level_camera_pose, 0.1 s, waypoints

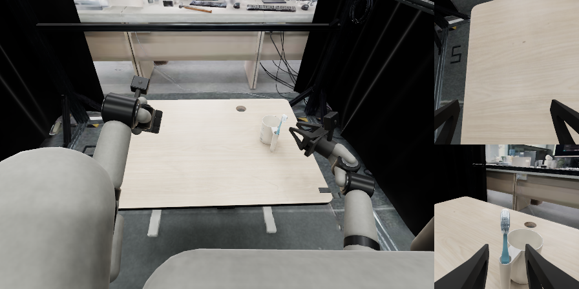R 263 464 532, -63 -1 78, 78 -1 63, 35. L -236 424 523, -18 67 72, 97 26 0, 89. Base. Camera 627, 1 72 70, 100 -1 0
R566616383437499578578499563035 L441606381482567572597526500089 B500500500

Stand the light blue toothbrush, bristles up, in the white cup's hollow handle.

done
